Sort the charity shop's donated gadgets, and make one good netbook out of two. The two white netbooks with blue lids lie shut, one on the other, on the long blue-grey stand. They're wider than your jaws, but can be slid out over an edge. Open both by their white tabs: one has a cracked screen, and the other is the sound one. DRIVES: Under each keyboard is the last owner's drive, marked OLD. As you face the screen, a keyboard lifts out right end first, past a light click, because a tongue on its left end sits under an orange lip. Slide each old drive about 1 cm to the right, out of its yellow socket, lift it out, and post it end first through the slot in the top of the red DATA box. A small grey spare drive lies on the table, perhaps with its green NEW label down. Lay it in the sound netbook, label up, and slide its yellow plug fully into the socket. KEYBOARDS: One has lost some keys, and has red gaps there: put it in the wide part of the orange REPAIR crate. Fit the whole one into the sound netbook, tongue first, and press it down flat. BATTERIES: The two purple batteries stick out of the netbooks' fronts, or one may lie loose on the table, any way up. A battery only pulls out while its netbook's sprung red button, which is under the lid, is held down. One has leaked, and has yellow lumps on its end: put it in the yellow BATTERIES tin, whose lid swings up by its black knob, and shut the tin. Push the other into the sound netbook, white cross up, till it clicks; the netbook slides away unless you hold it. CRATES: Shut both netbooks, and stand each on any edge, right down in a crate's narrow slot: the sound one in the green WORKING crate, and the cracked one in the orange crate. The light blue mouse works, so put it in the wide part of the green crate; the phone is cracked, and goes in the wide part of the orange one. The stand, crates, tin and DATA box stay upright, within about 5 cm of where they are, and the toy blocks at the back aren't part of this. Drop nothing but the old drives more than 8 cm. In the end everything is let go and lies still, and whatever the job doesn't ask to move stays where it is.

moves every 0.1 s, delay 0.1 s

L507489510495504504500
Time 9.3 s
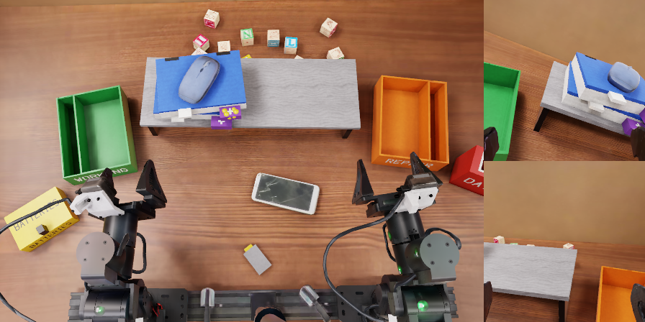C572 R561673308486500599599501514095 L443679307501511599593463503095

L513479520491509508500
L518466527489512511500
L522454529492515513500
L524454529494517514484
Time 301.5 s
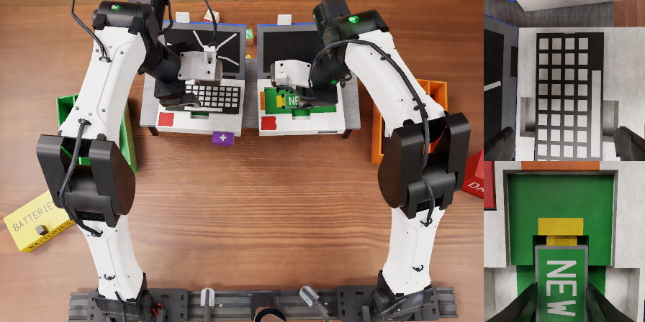C572 R527698348468595499499501600033 L475685349545589504493508401072

R491501499499500503490
R492501499499500503490
R493501499499500503490
R493501498499500503490
R493501498499500503490
R493501499499500503490
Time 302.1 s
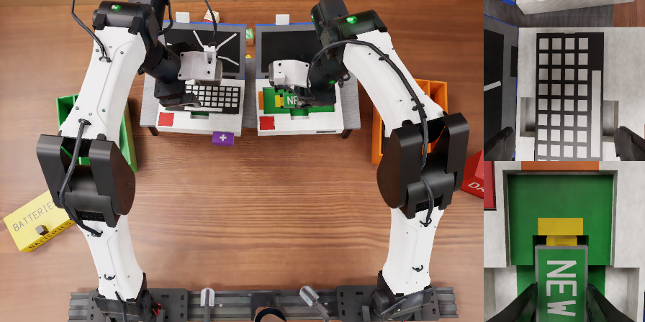C572 R526697348468595499499500600033 L475685349545589504493508401072

R495501498
R497501498
R498501498
R499501498
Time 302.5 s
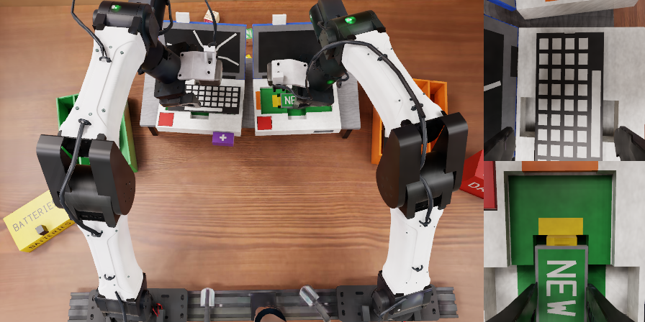C572 R525697348466594499499501600033 L475685349545589504493508401072

hold
hold
R501501499
R501501499
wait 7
R501502499500499498490
R501503499499499496490
R501503500500499496490
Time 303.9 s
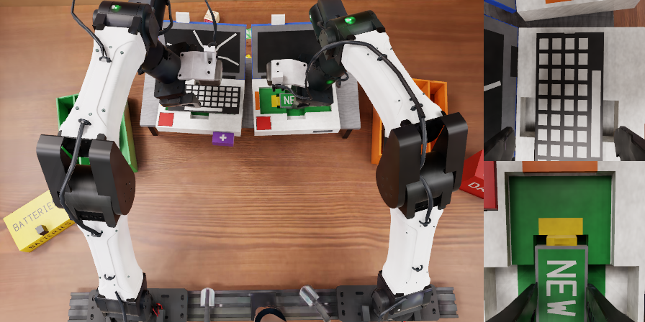C572 R524697348465594499499501600033 L475685349545589504493508401072

R501502502501499497490
R502500502501499497490
R502500503
R502500503
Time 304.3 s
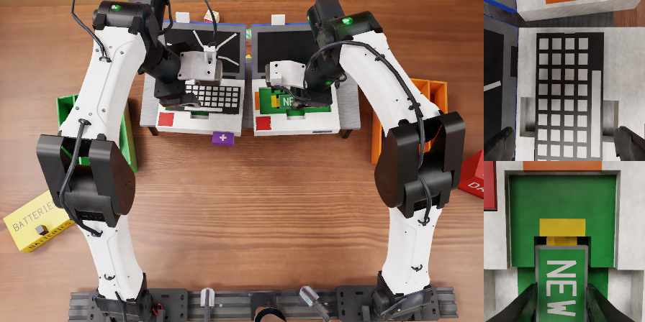C572 R524698348466594498498501600033 L475685349545589504493508401072

R502500503
R503500502
R503500502
R503500502
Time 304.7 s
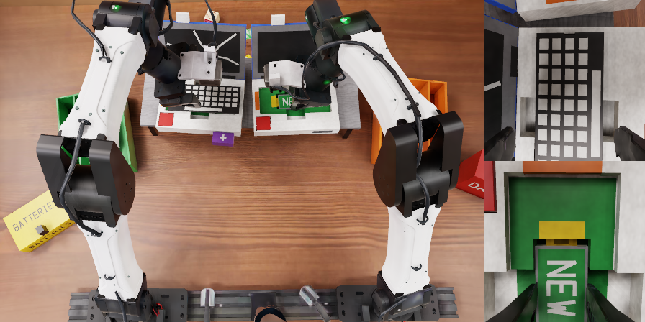C572 R524698348467594498498501600033 L475685349545589504493508401072

R503500502
R503500502
R503500501
R502500501
R502500501
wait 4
R499500500
R497500500
R496500500
R494500500
R494499500
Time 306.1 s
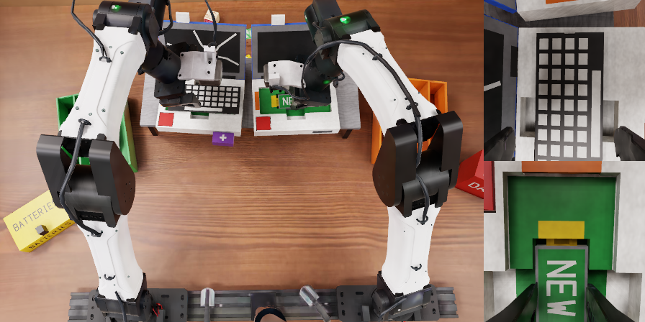C572 R524698348468595498497501600033 L475685349545589504493508401072

R495500500
R495500500
R495500500
R496500500
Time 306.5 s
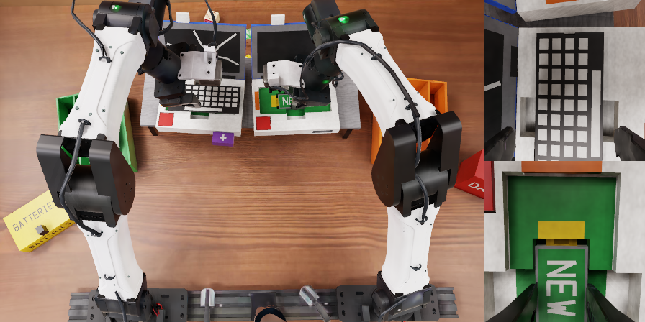C572 R524698348469595498497501600033 L475685349545589504493508401072

R496500499
R496500499
R496500499
R496500499
R497500499
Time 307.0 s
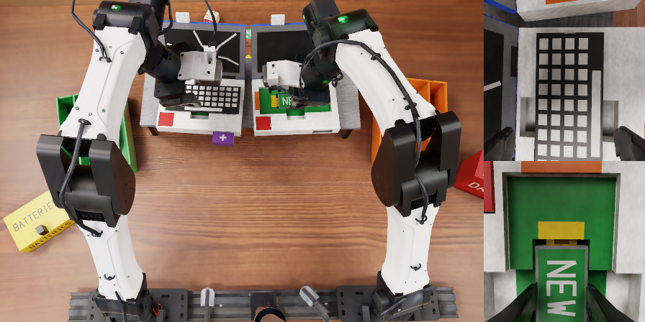C572 R523698348469595498497501600033 L475685349545589504493508401072

R498501499
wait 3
R496500499
R493500499
R494500499
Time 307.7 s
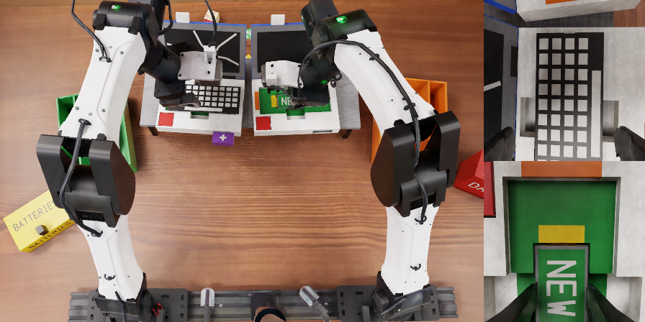C572 R523698348469595498498501600033 L475685349545589504493508401072

R494500499
R497500500
R497500500
R497500500
R497500500
R497500500
R497500500
R498500500
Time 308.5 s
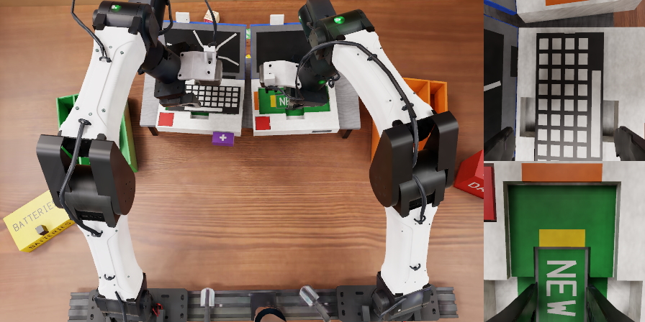C572 R522698348469595498498501600033 L475685349545589504493508401072

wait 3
L502511500498500500500
R500500500 L504522501495500500500
L504522500495500500500
R500500500501500500514 L504517499496500500500
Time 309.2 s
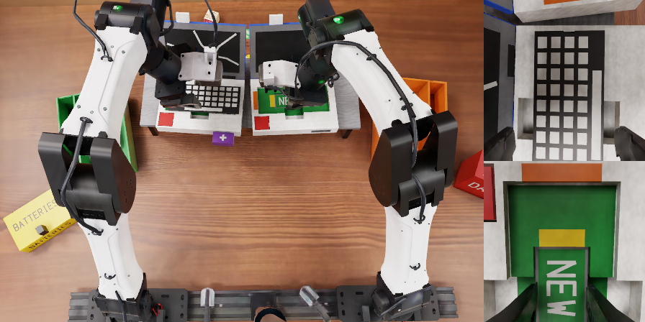C572 R521698348469595498497501600033 L475687349545589502493506400072

R501500500501500499512 L503507498
R501500500500500499510 L503504498
R504500500 L503504498
R505499501 L503504498
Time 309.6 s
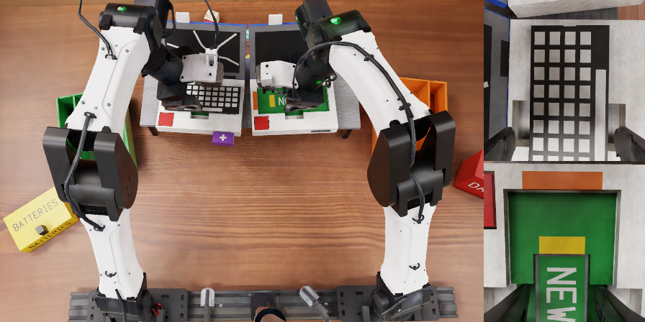C572 R520698348468595498497501600045 L475690349544590501493504400072

R504499501 L503504497
R504491502503500500500 L502503498
R504485502504500501500 L501501499
R504480501505500501500
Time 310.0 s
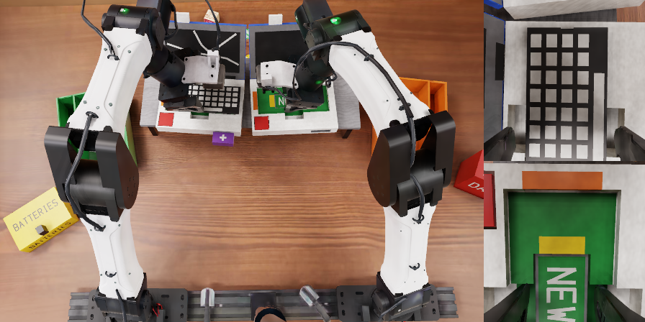C572 R520698348468595498497501600045 L476690349545590500493503400072

R503480501505500501500
R503476501506500502500
R503473501506500502500
R503470500507500502500
R502468501508500503500
R502467501508500503500
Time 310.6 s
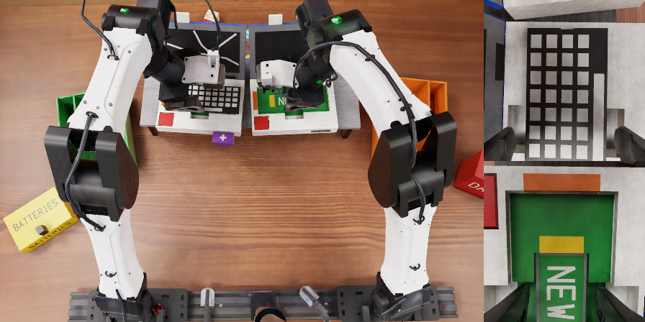C572 R520697348468595499497500600045 L476690349545589500493503400072

R502469500507500503500
R502473500506500502500
R502476500506500502500
R502477500506500502500
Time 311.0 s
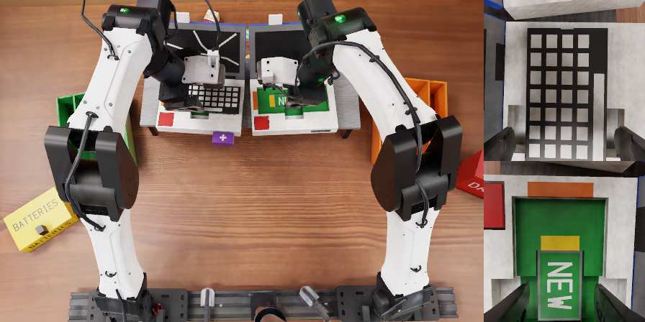C572 R520694349467594502497497600045 L476690349545589500493503400072

R502477500505500502500
R502478499505500502500
R502479500505500502500
R502481500504500501500
R502489499
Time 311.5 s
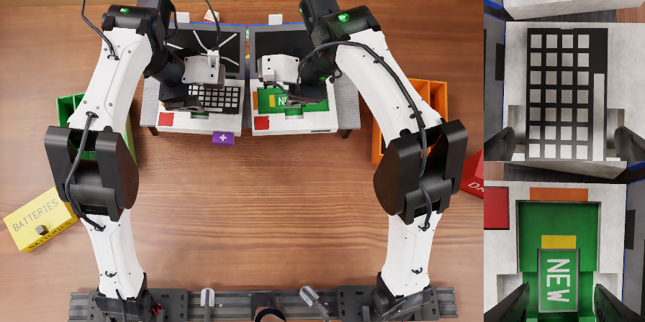C572 R520690349466594505497494600045 L476690349545589500493503400072

R501498500
R501501501
hold
hold
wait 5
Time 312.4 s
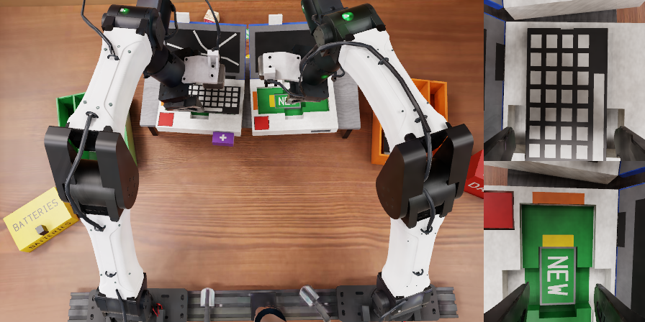C572 R520688349465594506497492600045 L476690349545589500493503400072

R501502501
R501502500
R501502500
R501502500
R501502500
R501502500
R501502500
R500502500
R500502500
R500502500 L500504500499500500500
R500502500 L500507500
L500509500498500499500
L500510500
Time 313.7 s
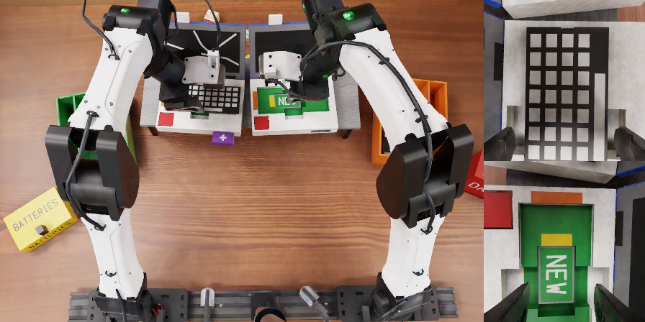C572 R520688349465594507497492600045 L476691349545589499493503400072

L500511499497500499500
L499512498497500500500
L499510498
L498506498
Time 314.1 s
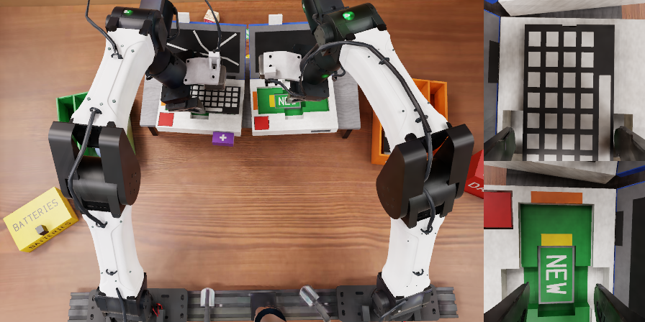C572 R520688349465594507497492600045 L476694349545589498493501400072

L498504498
L498504498
L498504498
L498504498
L498503499
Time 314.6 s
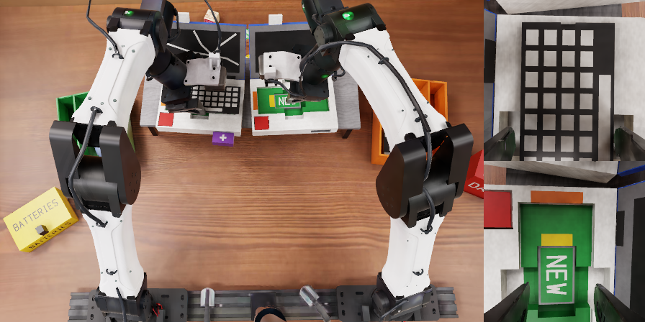C572 R520688349466594506497492600045 L476695349545589497493500400072

L499502500
hold
hold
L499500500499500500460
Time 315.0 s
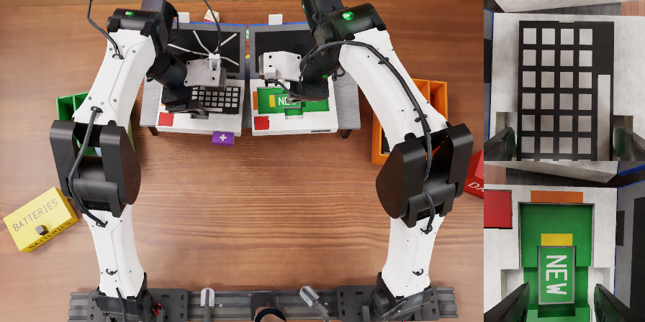C572 R520688349466594506497492600045 L476695349545589497493500400072

L500500500500500500460
L500500500500500500460
L500500500500500500460
L499500500500500500460
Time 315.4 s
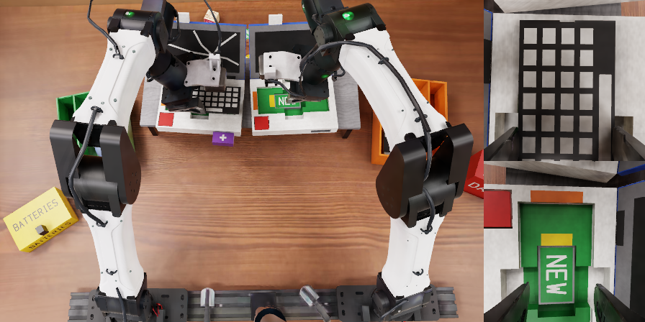C572 R520688349466594506497492600045 L476695349545589497493500400064

R499497494502507502500
R499493488503515504500
R500488479502522506500
R499476477504526507500
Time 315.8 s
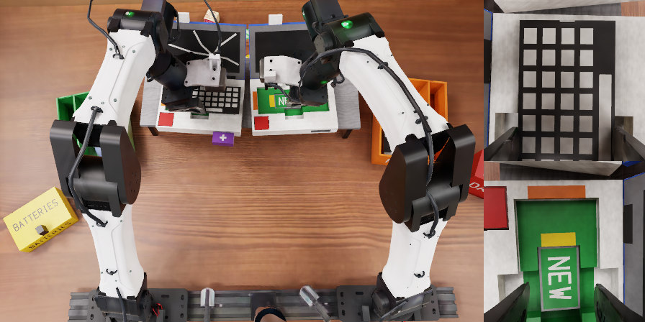C572 R521691348465593509504492600045 L476695349545589497493500400064

R498473477505528508500
R496478476504529508500
R496484475502529507526
R497488475501529507526
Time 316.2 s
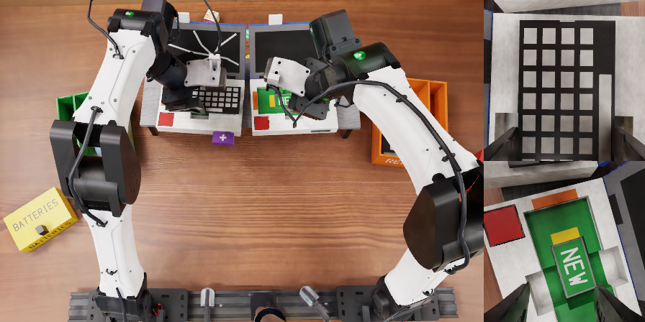C572 R521685342463590525530485594051 L476695349545589497493500400064

R498489475502530507512
R499490474503530508500
R500491474503530508500
R501493475503530508500
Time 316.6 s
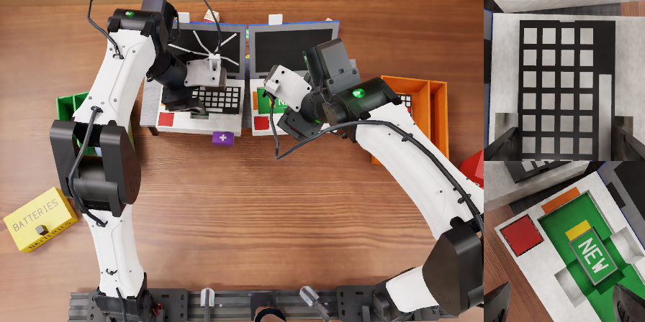C572 R520683335466586538554485583070 L476695349545589497493500400064

R502495478503529507500 L502485500504500499490
R503496480504528507500 L503470500507500498490
R504495484504524506500 L504463500509500497490
R504496485504523506500 L514453500509499497490
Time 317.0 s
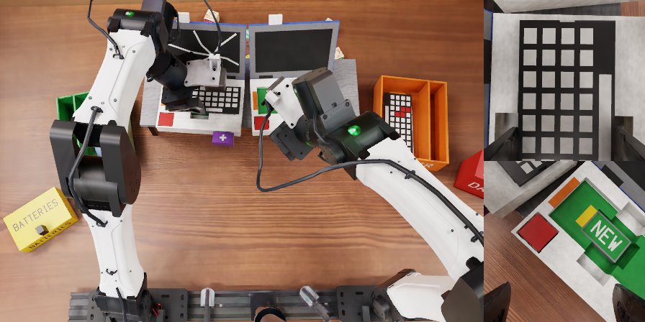C572 R518683328472583548573486567070 L476695349545589497493500400064

R504496485504522506500 L525444500508498496490
R504497484504522506500 L534440502507497496490
R504496489504517505500 L528449504508497496490
R504496491505517506500 L529456504506496496490
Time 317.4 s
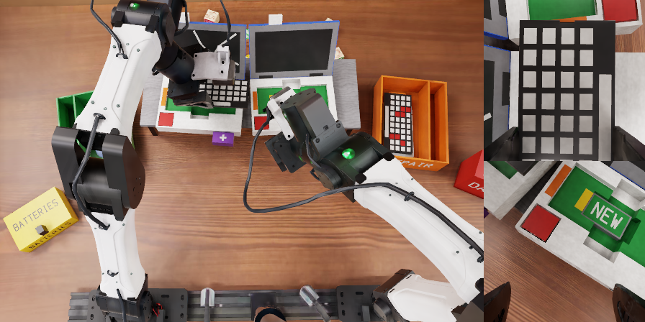C572 R518683324479582553584487553070 L482686349546589499492503400064

R504498489506518506500 L532461501504495497490
R503499486505519506500 L539459503504494496490
R504499487506521506500 L545472501501494497490
R505500488506522506500 L546485501499494497490
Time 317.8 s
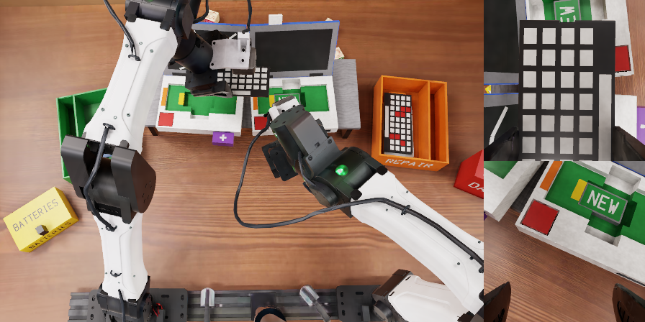C572 R518684320484580558591489540070 L493675349549587504493508401064

R506500488506522507500 L545494501498493498490
R507498492506517506500 L530494502499493498490
R507498492506517506500 L529497504501493498490
R506499489506518506500 L531501505502493498490
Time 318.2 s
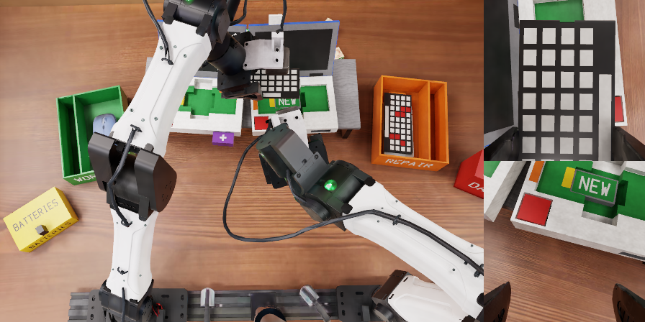C572 R518685317492578562596491525070 L507676347550586502495505400064

R505500487506519506500 L532508503500493499490
R507501490505516505500 L526511497497495500490
R508502492505515504500 L520515498497495501490
R508503492504514503500 L515513501498495501490
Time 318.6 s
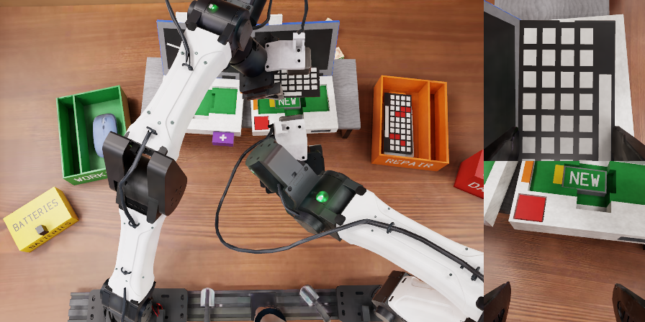C572 R517685315497575566599495511070 L516678348553585504498506400064

R507504491504512502500 L513512502499495501490
R506505493504511502500 L514511500499495500490
R506504494503510502500 L512509499499496500490
R507505494502508501500 L509506499499496501490
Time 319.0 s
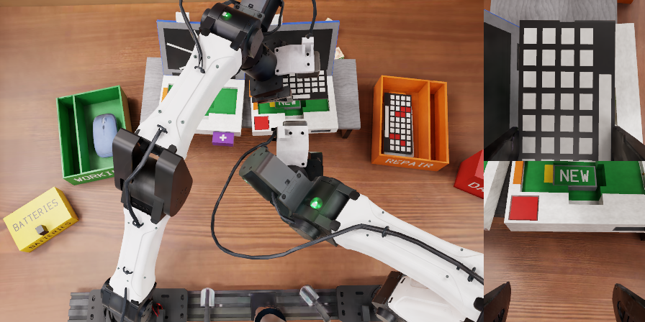C572 R518686313501573568600497502070 L521683349553585505500506400064

R506504495503507501500 L508503500500496501490
R505503495503506501500 L508504501500496501490
R505504494503506500500 L508506500499497501490
R505505494502506500500 L508506501500497501490
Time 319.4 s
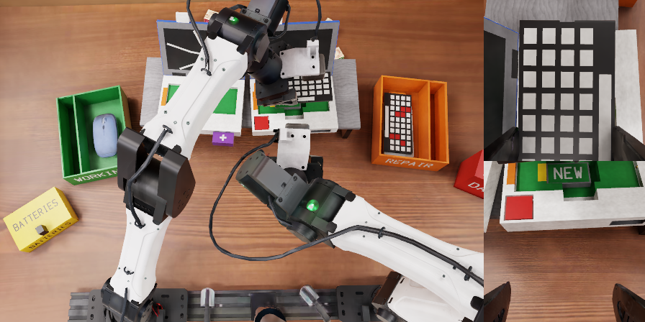C572 R518686312503573568600499496070 L523684348553585505501505400064

R505504495502505499500 L506503501
R505502496502504500500 L504500501
R504501497503503500500 L502499501
R504500498503502500500 L502498501
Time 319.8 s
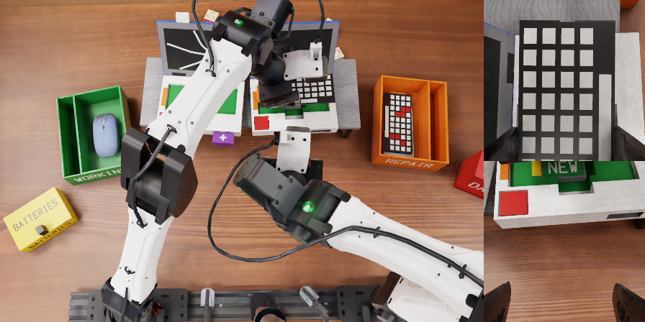C572 R518687311505573568600499493070 L524686348553585505502504400064

R504500497502502500500 L502498501
R504500498 L502498501
R503499499 L501498501
R502499499 L501498500
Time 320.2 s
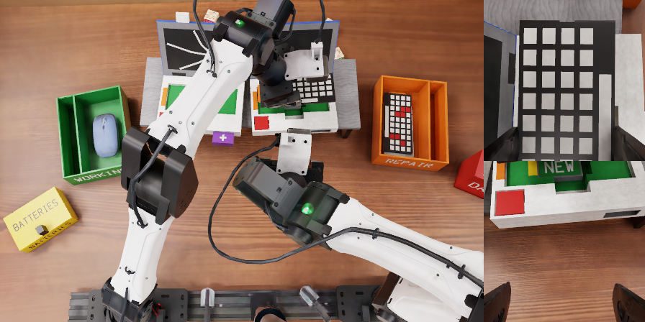C572 R519688311507572569600498492070 L525686348552585505503505400064

R501498499 L500498501
R500497500
R499497500 L500498500
L500498500
